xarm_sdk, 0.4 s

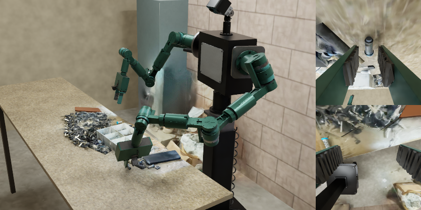R 444 -443 107, 26 4 -96, -1 -100 -4, 80. L 562 233 28, 5 -51 -86, 100 8 1, 27. Camera 947 1676 862, -32 -88 -34, -94 34 0
right.set_servo_cartesian([444.2, -442.7, 106.7, -177.5, -15.2, -1.0])
right.set_gripper_position(850)
left.set_servo_cartesian([562.0, 232.6, 28.2, 179.5, 30.8, 94.1])
left.set_gripper_position(291)

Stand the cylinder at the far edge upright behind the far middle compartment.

right.set_servo_cartesian([444.2, -442.5, 106.5, -177.5, -15.2, -1.1])
left.set_servo_cartesian([560.7, 234.8, 24.0, 179.5, 47.2, 94.6])
left.set_gripper_position(298)
